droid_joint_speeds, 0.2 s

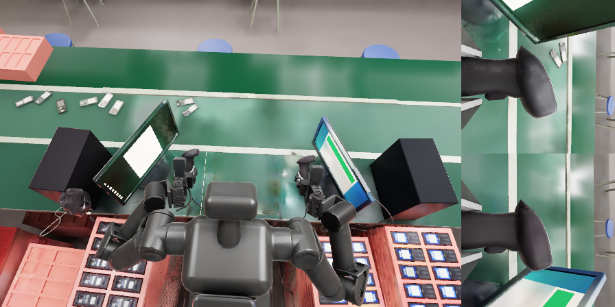R joints 31 -32 -40 -153 -88 69 -40, 341 -321 321, 79 1 -61, 1 -100 0, 45. L joints 16 42 2 -154 92 52 73, 350 208 310, 78 -1 -62, 0 -100 2, 45. Camera -138 -12 1441, 46 2 -89, 5 -100 0

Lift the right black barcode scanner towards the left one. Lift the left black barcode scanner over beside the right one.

[0.00, 0.02, -0.01, -0.01, -0.01, 0.00, -0.01, 0.81, 0.05, 0.08, 0.14, -0.11, 0.18, 0.00, 0.05, 0.81]
